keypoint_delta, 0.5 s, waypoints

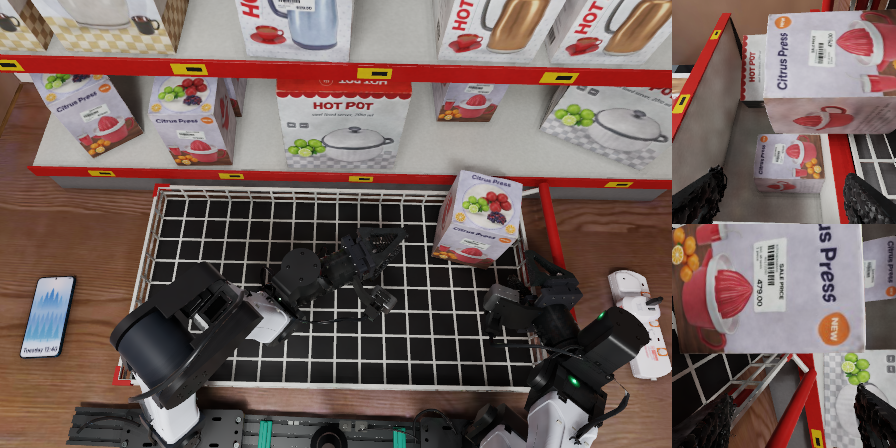R 324 698 236, -13 34 93, 14 -92 36, 62. L 112 689 281, 90 -1 44, -1 100 5, 62. Camera 864, 1 91 41, 100 -1 0

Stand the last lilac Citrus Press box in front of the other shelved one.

R518489498494486507483491496 L528495496499501505497492501
